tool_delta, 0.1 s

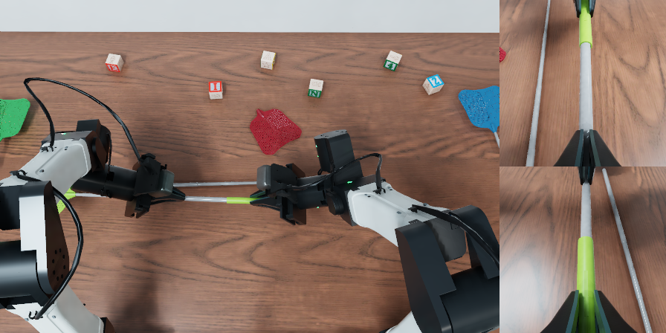R 0 790 281, -89 46 4, 3 -4 100, 12. L -151 788 287, 84 54 -3, -6 3 -100, 7. Camera 893, -2 91 41, 100 2 0

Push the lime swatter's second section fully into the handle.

R509494515505505500495 L519506519497510500495
